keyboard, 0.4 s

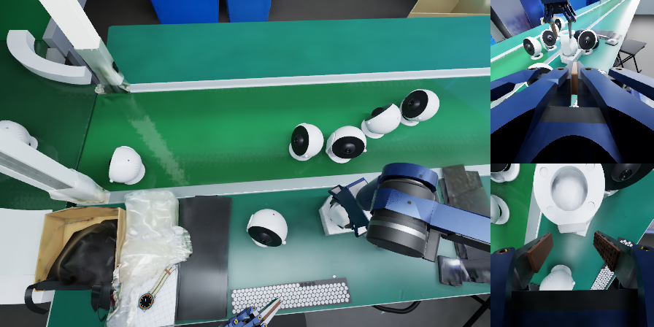R 255 628 136, 11 99 7, 43 2 -90, 59. L 66 582 -66, 71 46 53, 57 7 -82, 0. Camera 780, 1 92 40, 100 -1 0

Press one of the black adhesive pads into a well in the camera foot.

R> r4
